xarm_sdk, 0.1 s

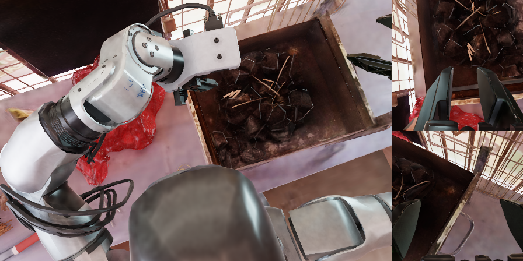R 244 -338 240, 67 43 -60, 52 -86 -4, 82. L 260 -71 241, -1 -59 -81, -98 15 -10, 24. Camera 103 3 691, 17 -5 -98, -30 -96 0
right.set_servo_cartesian([243.8, -337.7, 239.6, -176.1, -53.1, 28.0])
right.set_gripper_position(850)
left.set_servo_cartesian([260.3, -71.0, 240.9, -173.1, -35.5, -102.6])
left.set_gripper_position(248)

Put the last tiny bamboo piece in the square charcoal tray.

right.set_servo_cartesian([243.8, -337.5, 239.8, -176.2, -53.2, 28.0])
left.set_servo_cartesian([256.7, -63.9, 250.1, -173.8, -35.9, -102.3])
left.set_gripper_position(247)
